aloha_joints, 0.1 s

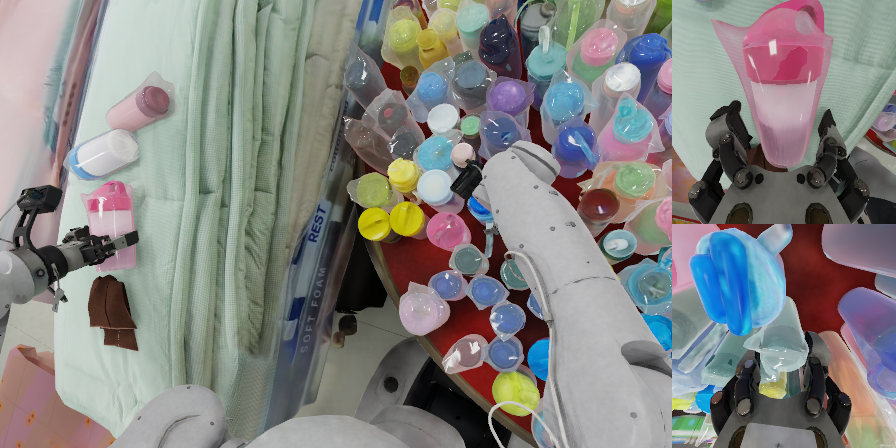R joints 10 -98 -45 -45 20 -25 59, 497 -8 113, 0 0 -100, 96 -28 0, 56. L joints 46 74 -31 -116 -47 -15 -49, 175 589 475, 39 23 -89, 43 -90 -4, 96. Camera 359 -92 977, -1 47 -88, 37 -82 -44
[0.795, 1.291, -0.542, -2.021, -0.812, -0.258, -0.856, 0.79, 0.182, -1.708, -0.785, -0.789, 0.343, -0.438, 1.027, 0.46]

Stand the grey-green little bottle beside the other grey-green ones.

[0.795, 1.289, -0.539, -2.024, -0.807, -0.256, -0.850, 0.46, 0.176, -1.708, -0.788, -0.786, 0.338, -0.441, 1.021, 0.59]
